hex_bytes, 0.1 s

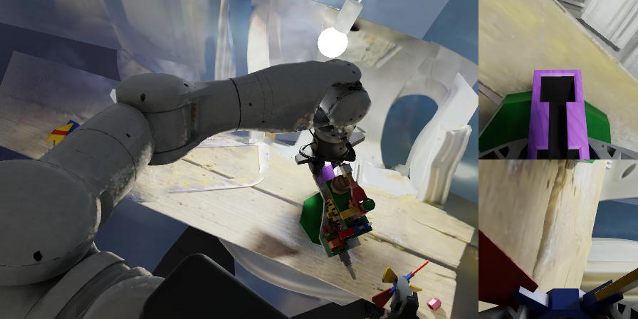R 337 882 33, 22 54 82, -2 -83 55, 30. L 193 862 273, 9 97 -24, 93 0 36, 27. Camera 972, 0 94 33, 100 0 0

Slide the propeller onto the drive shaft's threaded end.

8D67E67A976882694EFFF7FE812801800805826FFF
